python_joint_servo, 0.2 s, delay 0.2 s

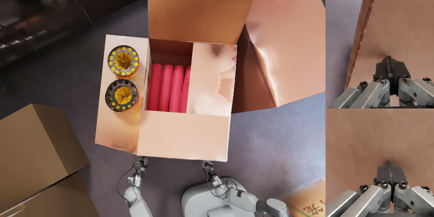R joints -48 85 -58 41 26 26 54, 428 34 397, 94 16 -31, 26 -91 32, 0. L joints 41 -49 5 -32 -60 -4 49, 556 429 487, 75 -45 -48, -29 -88 38, 0. Camera 723 268 1794, 8 -2 -100, -24 -97 0
right.servo_j([-0.836, 1.482, -1.012, 0.715, 0.458, 0.458, 0.948])
right.gripper.move(0.000)
left.servo_j([0.720, -0.854, 0.086, -0.551, -1.047, -0.078, 0.848])
left.gripper.move(0.000)

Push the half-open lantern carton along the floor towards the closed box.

right.servo_j([-0.836, 1.483, -1.012, 0.713, 0.459, 0.459, 0.948])
left.servo_j([0.718, -0.854, 0.083, -0.551, -1.045, -0.077, 0.849])
